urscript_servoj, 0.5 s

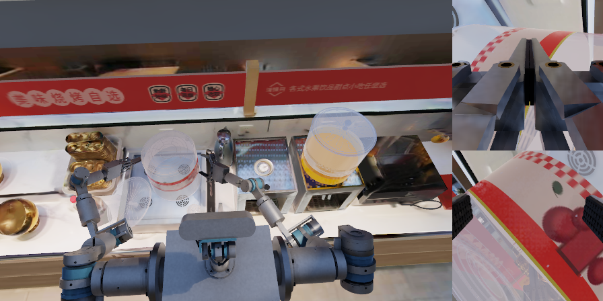R joints 130 -97 -118 -48 45 29 86, 640 85 338, 66 60 -46, -64 13 -75, 92. L joints -115 -83 66 -71 -50 72 -18, 676 418 346, 66 -55 -51, 38 -35 86, 0. Camera -159 -5 1613, 56 -3 -82, -6 -100 0
servoj([2.2623, -1.6895, -2.0618, -0.8462, 0.7828, 0.5054, 1.4928]) # right
rq_move(5) # right
servoj([-2.0128, -1.4479, 1.1601, -1.2351, -0.8787, 1.2574, -0.3133]) # left
rq_move(255) # left

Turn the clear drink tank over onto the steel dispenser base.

servoj([2.2279, -1.6848, -2.0962, -0.8583, 0.8037, 0.4609, 1.5831]) # right
rq_move(0) # right
servoj([-2.0728, -1.4341, 1.1883, -1.1104, -0.8828, 1.2049, -0.2675]) # left
